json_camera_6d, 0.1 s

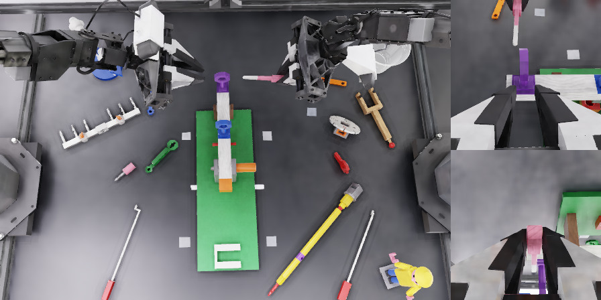R 108 -142 784, -51 23 83, 0 96 -27, 11. L -53 -140 746, 88 11 47, 3 96 -29, 16. Camera 800, -1 -29 -96
{"right": {"position": [0.108, -0.142, 0.784], "rotation": [0.863, 0.138, 0.487, -0.001, 0.962, -0.272], "gripper": 0.011}, "left": {"position": [-0.053, -0.140, 0.746], "rotation": [0.482, -0.270, -0.834, 0.035, 0.957, -0.289], "gripper": 0.016}}

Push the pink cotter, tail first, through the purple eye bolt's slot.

{"right": {"position": [0.103, -0.127, 0.811], "rotation": [0.880, 0.124, 0.459, 0.017, 0.957, -0.290], "gripper": 0.000}, "left": {"position": [-0.053, -0.140, 0.746], "rotation": [0.481, -0.269, -0.834, 0.034, 0.957, -0.289], "gripper": 0.017}}
